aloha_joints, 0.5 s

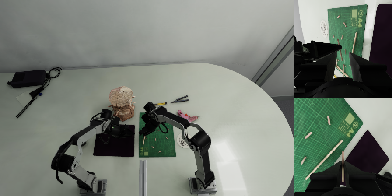R joints 36 114 76 -42 -28 1, 269 9 72, -16 45 -88, -57 68 46, 3. L joints -14 94 47 -26 50 -22, 257 82 109, -1 -80 -61, 1 61 -80, 26. Camera -106 -19 1015, 56 0 -83, -2 -100 -2
[-0.245, 1.643, 0.828, -0.462, 0.879, -0.377, 0.29, 0.636, 1.997, 1.329, -0.735, -0.480, 0.010, 0.03]

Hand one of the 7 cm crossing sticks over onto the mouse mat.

[-0.245, 1.643, 0.828, -0.462, 0.879, -0.378, 0.30, 0.665, 1.842, 1.056, -0.394, -0.576, 0.502, 0.00]
